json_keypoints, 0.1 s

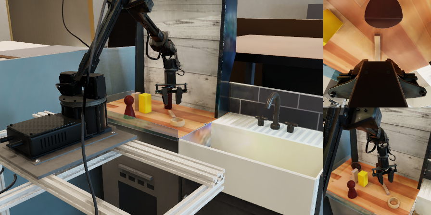R 366 58 48, -22 -25 -94, 77 -64 -1, 31. Camera -396 -559 329, 72 63 -29, 65 -76 0
{"arm": {"points": [392.0, 87.7, 161.5, 346.0, 74.3, 48.5, 385.3, 42.0, 47.9]}}

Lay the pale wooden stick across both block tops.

{"arm": {"points": [387.7, 91.4, 141.3, 341.1, 74.7, 29.2, 379.8, 43.6, 28.7]}}
